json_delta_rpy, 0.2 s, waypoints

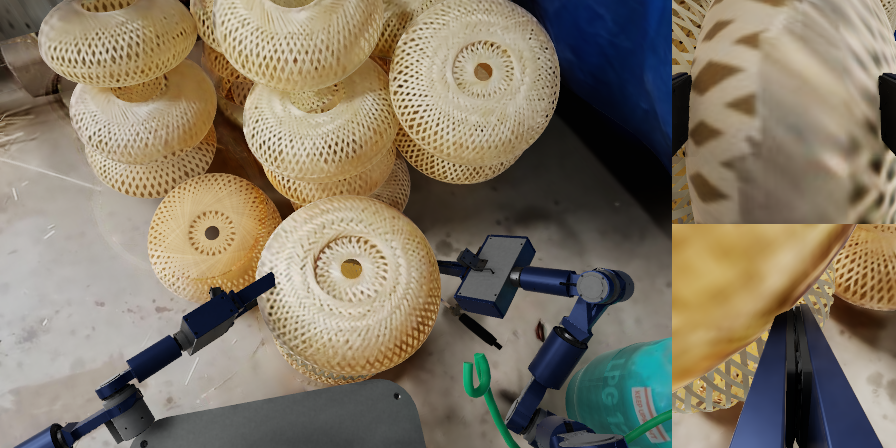R 411 -366 363, 43 50 -75, 73 -69 -3, 0. L 419 -10 367, 47 -85 -23, 1 -26 97, 82. Camera 160 -29 1270, 38 -14 -91, -17 -98 8

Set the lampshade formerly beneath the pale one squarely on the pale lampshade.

{"right": {"position": {"x": -0.9, "y": -10.6, "z": 0.2}, "rotation": {"roll": 0.1, "pitch": -0.1, "yaw": 0.3}}, "left": {"position": {"x": -4.0, "y": 12.0, "z": -0.2}, "rotation": {"roll": 2.2, "pitch": 1.1, "yaw": -0.1}, "grip": 1.00}}
